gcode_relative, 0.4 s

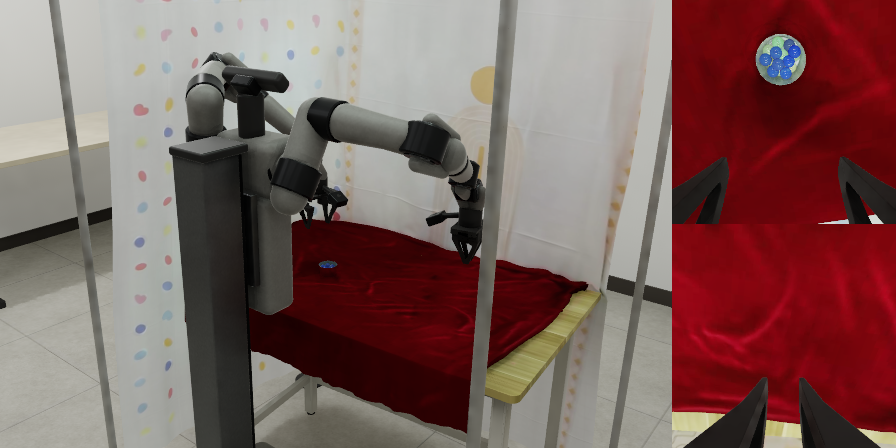R 376 -346 148, 0 0 -100, 99 17 0, 20. L 336 113 150, 0 1 -100, -98 18 0, 70. Camera -1074 -1114 825, 73 60 -34, 64 -77 0

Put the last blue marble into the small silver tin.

M2
